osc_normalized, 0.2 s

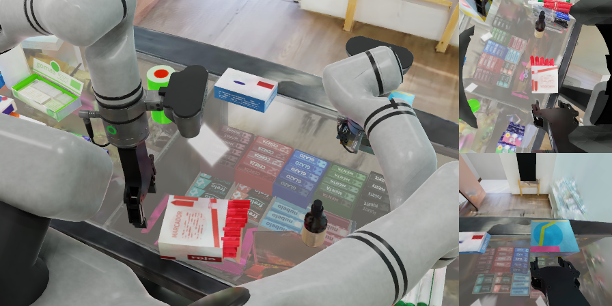R 567 -224 32, 53 0 -85, -1 -100 0, 62. L 245 34 85, 1 -3 -100, -94 -34 0, 62. Camera -141 -290 702, 63 30 -72, 43 -90 0

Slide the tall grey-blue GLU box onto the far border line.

[-0.004, -0.005, 0.003, 0.000, 0.000, 0.000, -1.00, 0.003, 0.002, -0.007, 0.000, 0.000, 0.000, -1.00]
